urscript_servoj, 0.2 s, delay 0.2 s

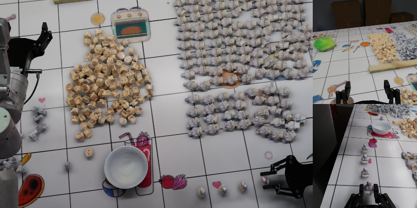R joints 57 70 -127 -83 36 -55 26, 202 -226 29, 3 92 -40, 100 1 8, 20. L joints 0 14 1 -102 -10 28 -4, 563 247 148, 95 -11 -29, -12 -99 -4, 70. Camera 126 27 874, 31 -4 -95, -13 -99 0
servoj([1.0016, 1.2131, -2.2179, -1.4570, 0.6279, -0.9516, 0.4499]) # right
rq_move(181) # right
servoj([0.0006, 0.2358, 0.0151, -1.7744, -0.1809, 0.4912, -0.0711]) # left
rq_move(0) # left

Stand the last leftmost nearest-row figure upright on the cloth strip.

servoj([0.8841, 1.0797, -2.2203, -1.2603, 0.7587, -1.1638, 0.4921]) # right
rq_move(200) # right
